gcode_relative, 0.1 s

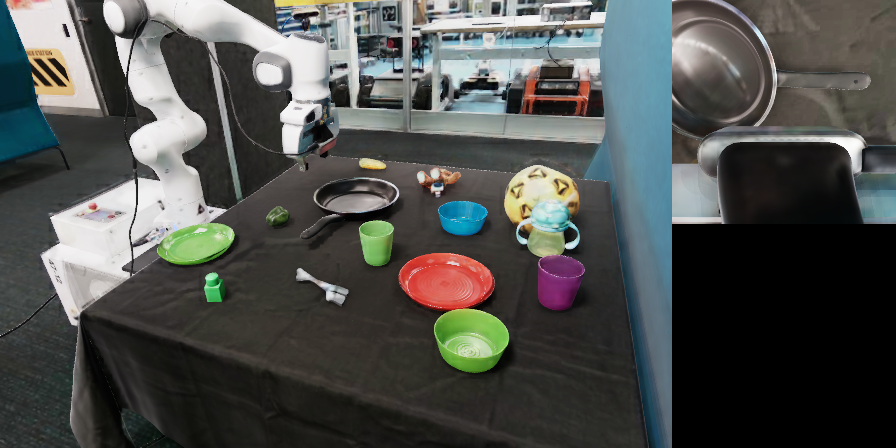R 479 -10 185, -7 1 -100, -5 -100 -1, 81. Camera 1008 -912 554, -42 78 -47, 90 44 -7

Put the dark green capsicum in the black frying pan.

G91 G1 X-9.3 Y-2.3 Z-5.6 A0.1 B-0.3 C0.1 S81.4
